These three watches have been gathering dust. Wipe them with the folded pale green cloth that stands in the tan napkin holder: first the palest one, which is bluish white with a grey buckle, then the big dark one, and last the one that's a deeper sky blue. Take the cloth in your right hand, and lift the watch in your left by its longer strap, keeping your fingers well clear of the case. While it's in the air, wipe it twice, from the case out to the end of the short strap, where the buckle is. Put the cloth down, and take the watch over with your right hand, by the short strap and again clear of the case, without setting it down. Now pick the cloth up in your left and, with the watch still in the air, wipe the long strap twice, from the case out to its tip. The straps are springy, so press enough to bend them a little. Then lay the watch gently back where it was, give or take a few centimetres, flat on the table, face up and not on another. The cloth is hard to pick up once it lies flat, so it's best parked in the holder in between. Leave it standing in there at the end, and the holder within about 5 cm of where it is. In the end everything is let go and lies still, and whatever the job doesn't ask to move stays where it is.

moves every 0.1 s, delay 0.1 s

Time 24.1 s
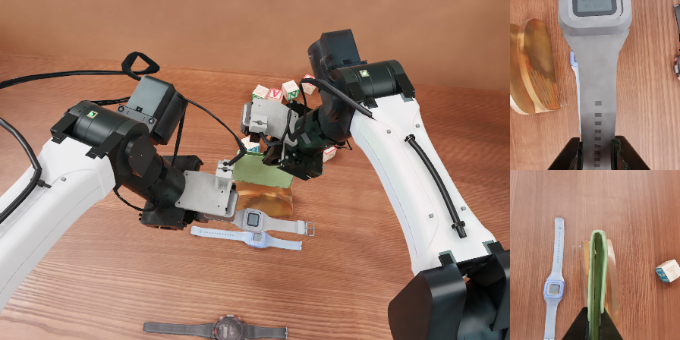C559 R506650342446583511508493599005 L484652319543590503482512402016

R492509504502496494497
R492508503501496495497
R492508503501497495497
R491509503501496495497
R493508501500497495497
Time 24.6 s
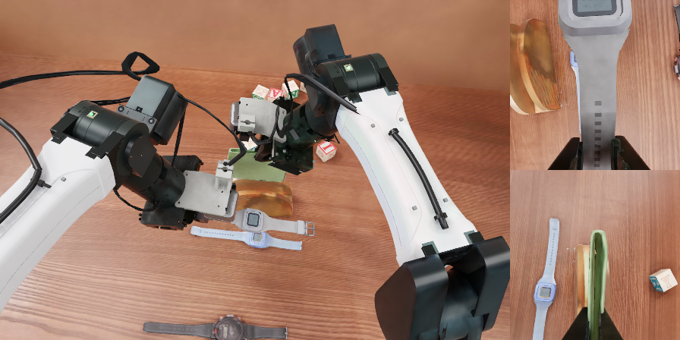C559 R504650344447584510504490599005 L484652319543590503482512402016

R495507500500498496497
R498507500500499496497
R498507499500500496496
R498507499500500497497
R498507498499500497497
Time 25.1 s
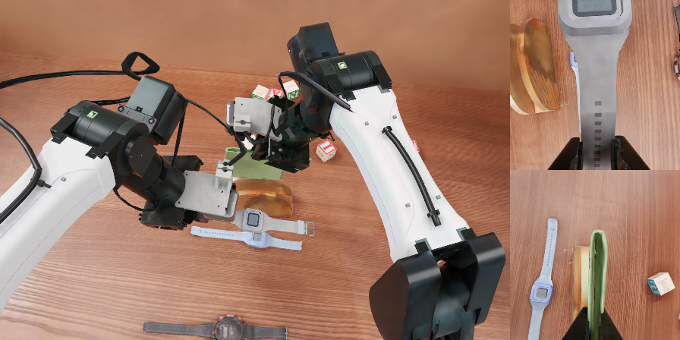C559 R503651344448585510502489599005 L484652319543590503482512402016

R499507498499500497497
R500506498
R501505499
R501505499
R500504499
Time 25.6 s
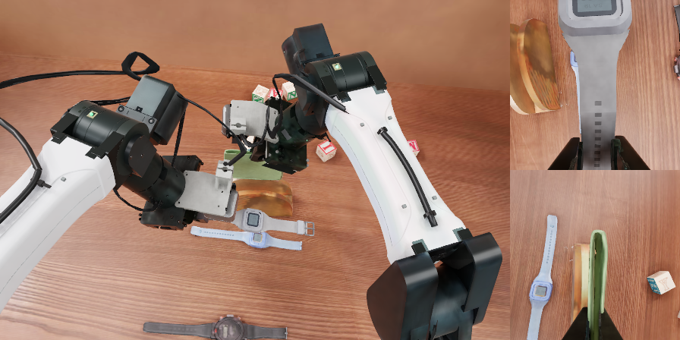C559 R502651344450586510501489599005 L484652319543590503482512402016

R500504498
R500503498
R500502499
hold
hold
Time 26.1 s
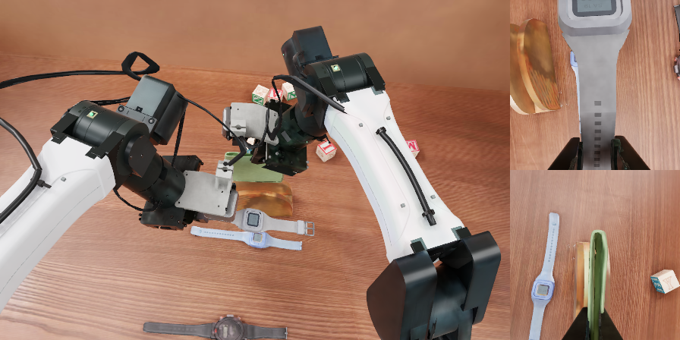C559 R502653344451587509501490599005 L484652319543590503482512402016

R500505501498501500497
R500512501497501500496
R500520503495501500497
R500525504494502501497
R500527505493502501497
R501527504493502501496
R501527503494502502497
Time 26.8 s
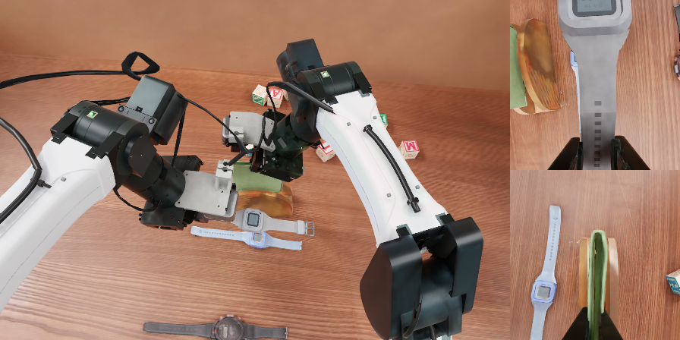C559 R502662344453588503502497600005 L484652319543590503482512402016

R501527502495502502497
R501526501495501503496
R501525502496501503497
R501520502497501503497
R502514502499501503497
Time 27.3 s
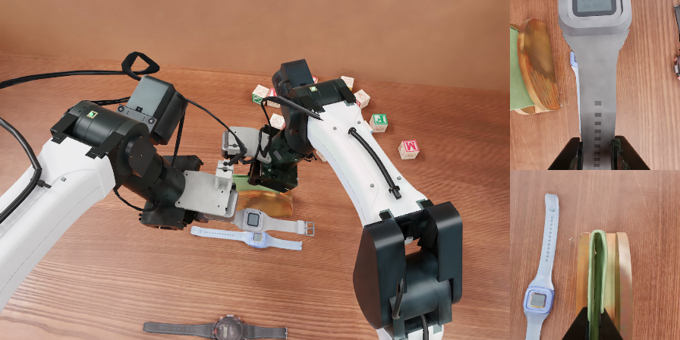C559 R501675344453588498502503600005 L484652319543590503482512402016

R502506502
R503505500
R504504500499501500540
R505504500499501499540
R505503500499501499528
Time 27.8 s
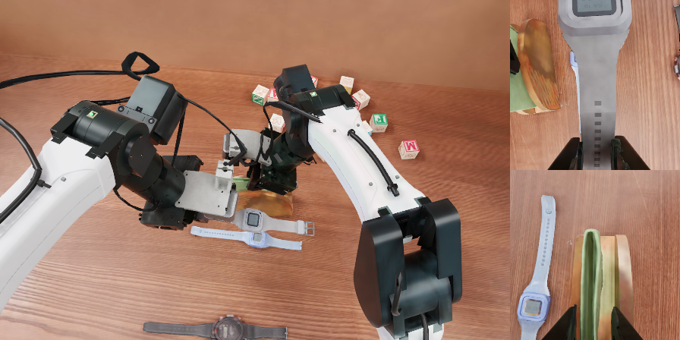C559 R501676345450587499502503600031 L484652319543590503482512402016

R505502501499501499506
R504502501
R503501501
R502500502
R502498502
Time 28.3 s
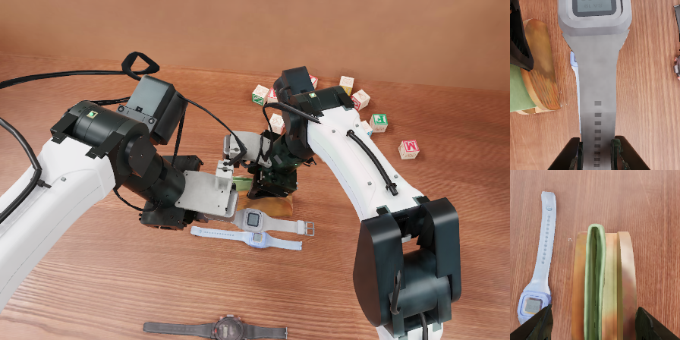C559 R501677345451587498502504600048 L484652319543590503482512402016

R505488504502500501500
R507478505503500501500
R513463504505500501500
R517451502506499501500
R521444489509499500500
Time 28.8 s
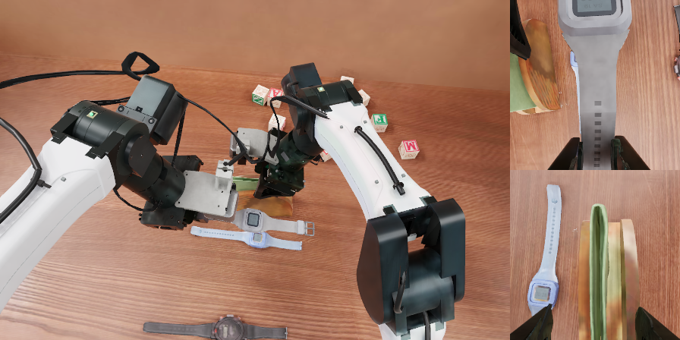C559 R505674343452588495505508600048 L484652319543590503482512402016

R521436481513499500500
R521435467514498499500
R521441460513498498500
R521456458511499497500
R519469461509499496500
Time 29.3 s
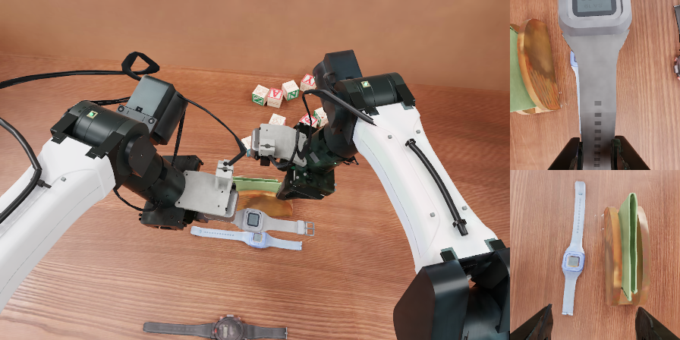C559 R514656333454589504506499600048 L484652319543590503482512402016

R517476466508499497500
R511482478507499498500
R509483482507499498500
R508485482506499498500
R508485482507499498500
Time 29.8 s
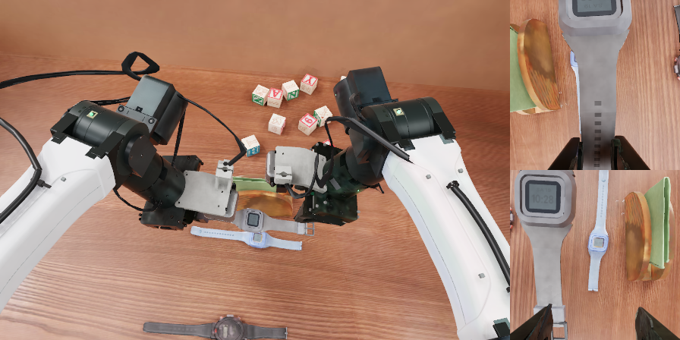C559 R520650321458590507506495600048 L484652319543590503482512402016

R507484484507499499500
R506486486507499499500
R505487489506499500500
R505488490506499500500
R504488490506499500500
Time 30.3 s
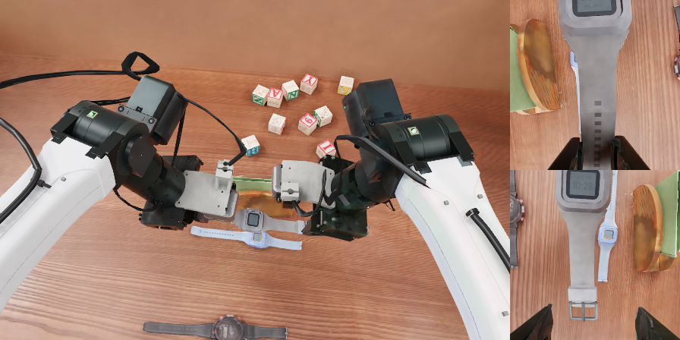C559 R522648317459591509506493600048 L484652319543590503482512402016

R504488490506499499500
R504488492506498499500
R502489494505498500500
R501491495505498500500
R501492495504499500500
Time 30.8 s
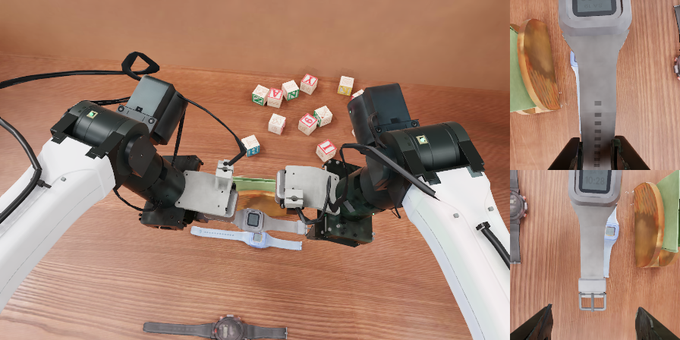C559 R523647315460591511506491599048 L484652319543590503482512402016

R501491495504499500500
R501491496504499501500
R500492497504499501500
R500496498
hold
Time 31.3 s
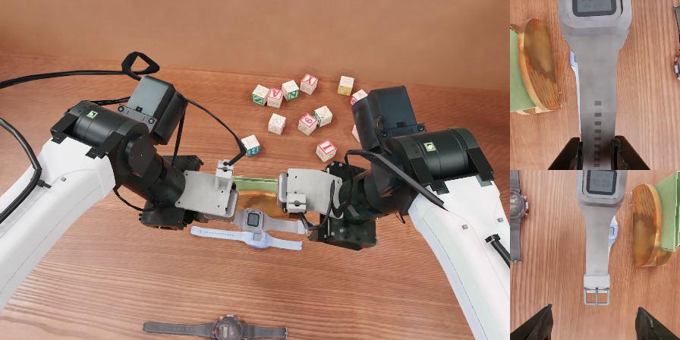C559 R524645313460590514506488599048 L484652319543590503482512402016

hold
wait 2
R497508500499500500500
R495515500497499500500
R492520499496499501500
R491521500497499501500
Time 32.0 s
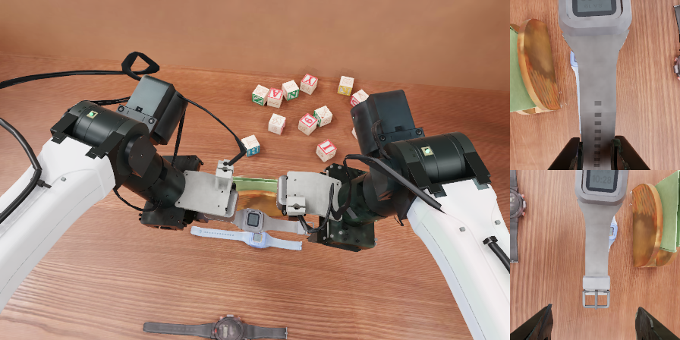C559 R523647314459590514505487599048 L484652319543590503482512402016

R490521500496499501500
R489519498496499501500
R489517499495499501500
R491514498495500501500
R490512500496500502500
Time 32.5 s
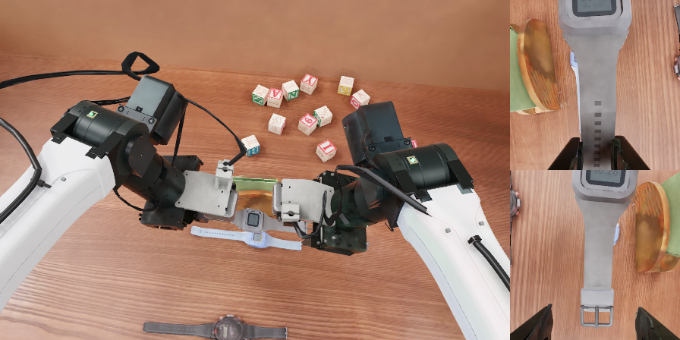C559 R522653314459590514504487599048 L484652319543590503482512402016

R489512502497500502500
R487512503497500502500
R487512503497500502500
R489512500496501501500
R491511498495501501500
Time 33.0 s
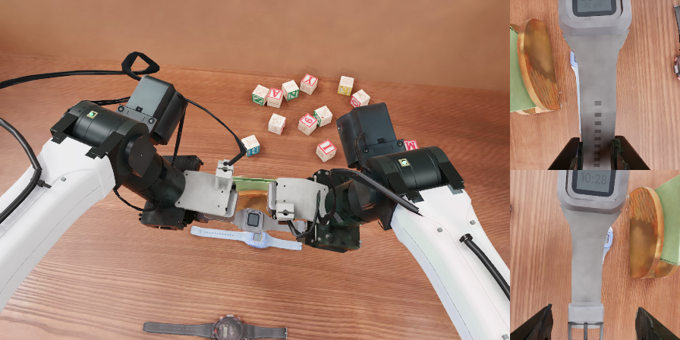C559 R520654316458589516504484599048 L484652319543590503482512402016

R493509498495501501500
R494508499496500501500
R494508499496500501500
R494508499496500501500
R494507498497500501500
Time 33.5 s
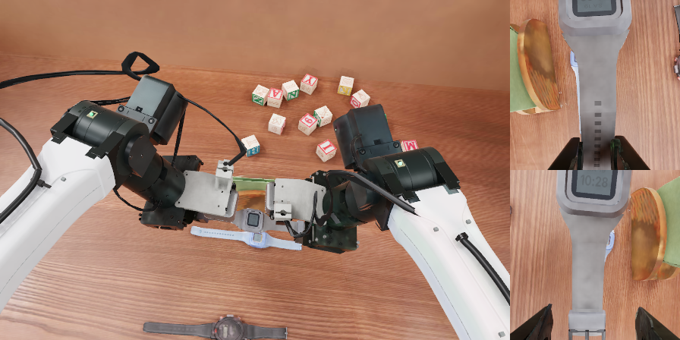C559 R519655316458589515505486599048 L484652319543590503482512402016

R496504499
R498501499
hold
hold
hold
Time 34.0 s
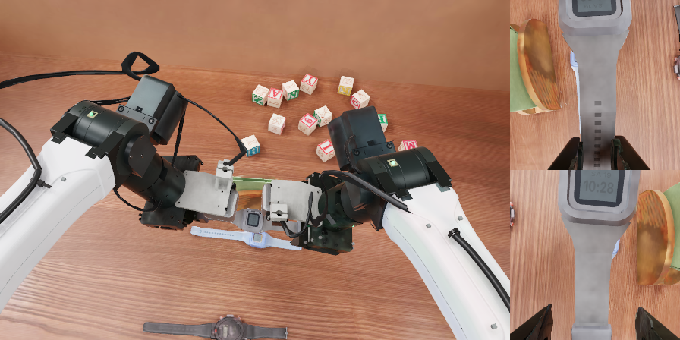C559 R518657316457589513505488599048 L484652319543590503482512402016

R500500500500500500460
R500500500500500500460
R500500500500500500474
R500500500500500500485
R500500500500500500485
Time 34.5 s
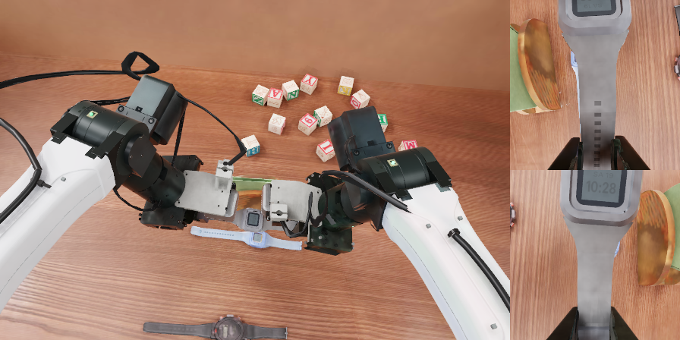C559 R518657316457589513505488599017 L484652320543590503482512402016

R500500500500500500485
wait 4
L500501500500501500533
L500501500500501500533
L500500500500500500523
hold
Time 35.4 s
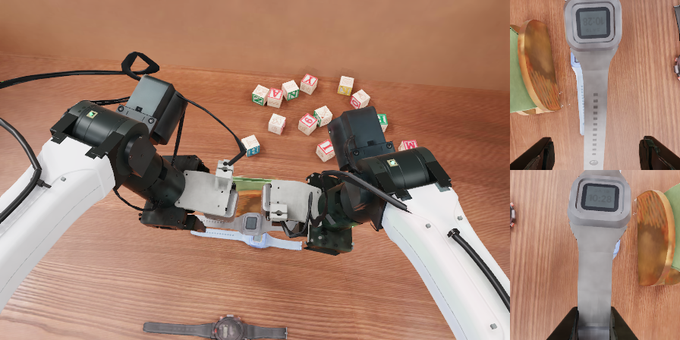C559 R518657316457589513505488599017 L484652320543590503482512402047

hold
hold
L496492500
L492484499
L495482510500499499500
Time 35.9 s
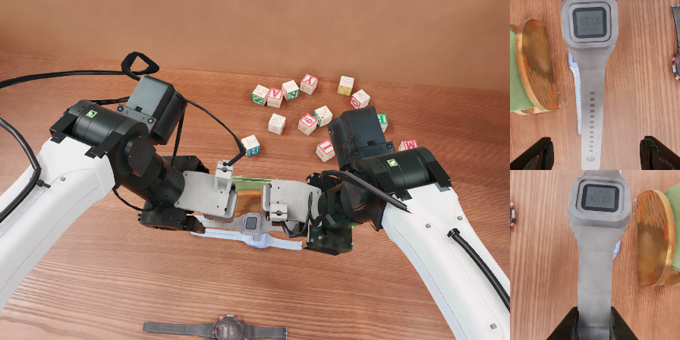C559 R518657316457589513505488599017 L484652319543590502482511402047

L501485520500498498500
L511501528498497497500
L518517531495496497500
L519523530493495498500
L521521531493494497500
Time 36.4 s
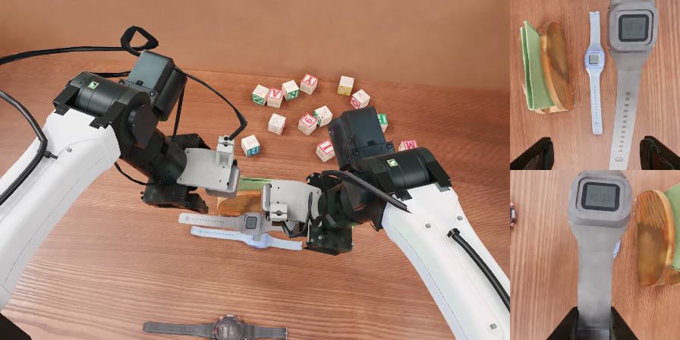C559 R518657316457589513505488599016 L486650327544590501484509402047

L522518532494493496500
L522517530495493496500
L517513520496495497500
L515511516496495498500
L514509516497496498500
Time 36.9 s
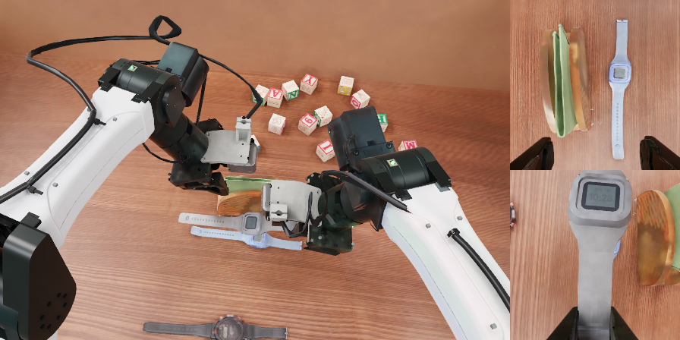C559 R518657316457589513505488599016 L492657338547588498491503400047

L514510517497496498500
L512511514497497498500
L511510511497497498500
L510508510498497498500
L510507510498498499500
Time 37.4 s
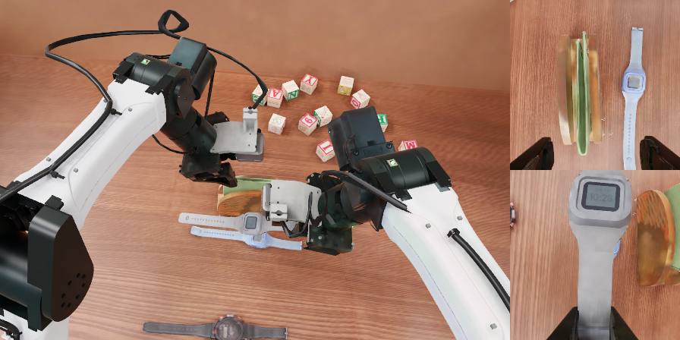C559 R518657316457589513505488599016 L495660343549587497494500400047

L509507509498498499500
L509508508497498499500
L508509505497498499500
L507507503497498500500
L505506501
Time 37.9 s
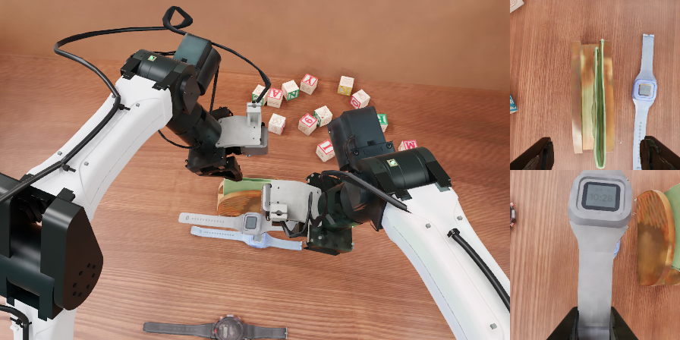C559 R518657316457589513505488599016 L497662346550587498496500400047

L505505501
L505505500
L505505500
L504505500
L502503499
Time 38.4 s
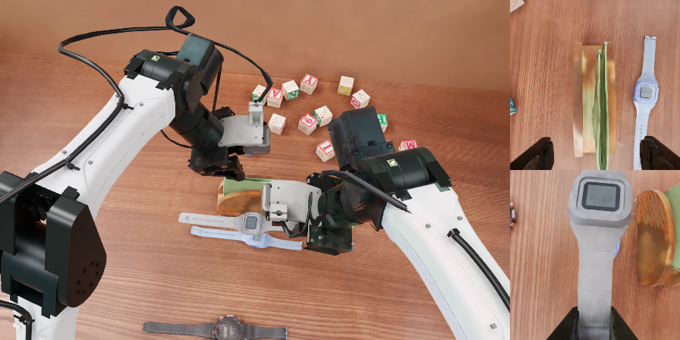C559 R518657316457589513505488599016 L497662347550587497497499400047

hold
hold
hold
L502506498
L503513496499500500500
L505526495498500501500
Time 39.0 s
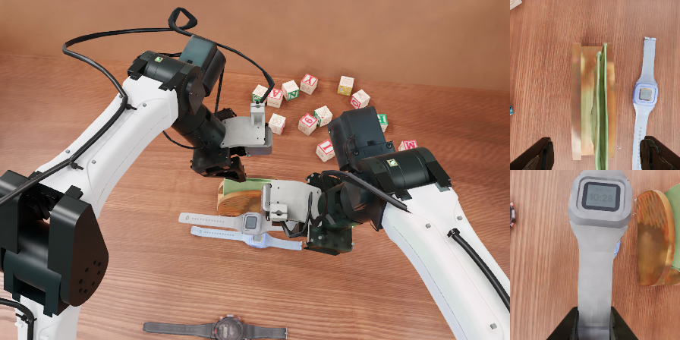C559 R518657316457589513505488599016 L499663347550586498497499400047

L506537492496499502500
L506535493496499502500
L506532494496498502500
L502522496497498502500
L498515496498499502500
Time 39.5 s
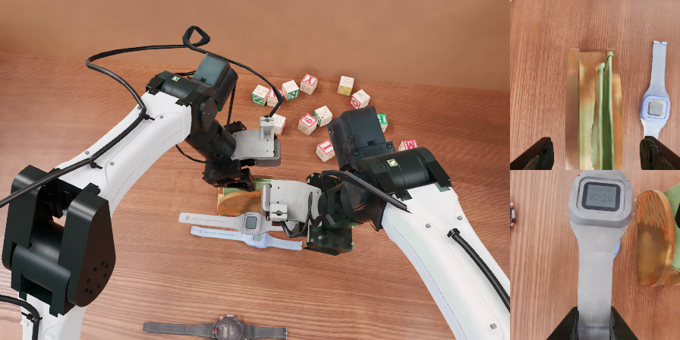C559 R518657316457589513505488599016 L502672347551586497498498400047

L496511496
L496511496
L496510497499499502460
L496510497499499502460
L496507497499500502475
